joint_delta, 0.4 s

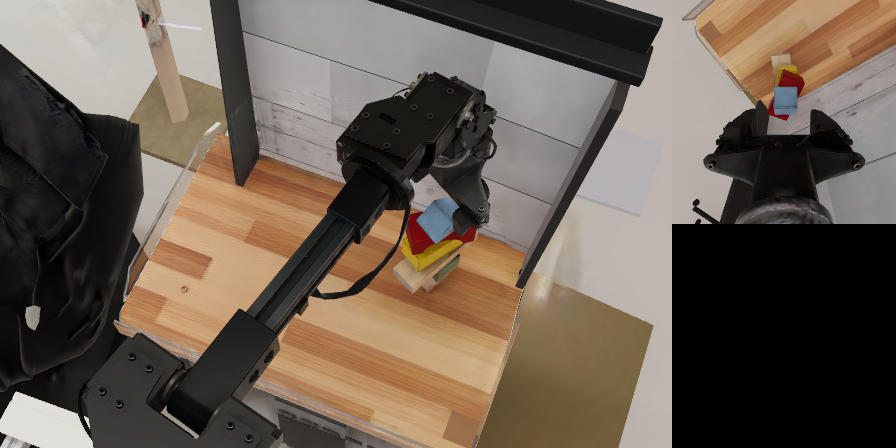R joints -13 7 -5 -2 81 19, 333 -99 225, 12 -9 -99, 56 83 0, 55. Camera -7 -129 862, 40 15 -90, 35 -94 0

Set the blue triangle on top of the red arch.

done
